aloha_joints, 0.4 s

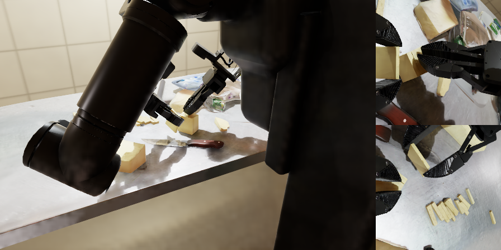R joints -38 -41 53 -124 -45 64 9, 391 8 75, 25 60 -76, 93 -37 0, 14. L joints 7 39 -18 -130 -10 31 -52, 362 73 76, 30 -71 -64, -95 -20 -23, 52. Camera -426 426 504, 79 -40 -47, -45 -89 0
[0.126, 0.682, -0.307, -2.264, -0.169, 0.532, -0.911, 0.50, -0.660, -0.715, 0.927, -2.159, -0.784, 1.116, 0.162, 0.13]

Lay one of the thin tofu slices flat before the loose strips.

[-0.242, 0.817, -0.596, -2.220, -0.412, 0.464, -1.180, 0.47, -0.660, -0.715, 0.927, -2.159, -0.784, 1.116, 0.162, 0.14]
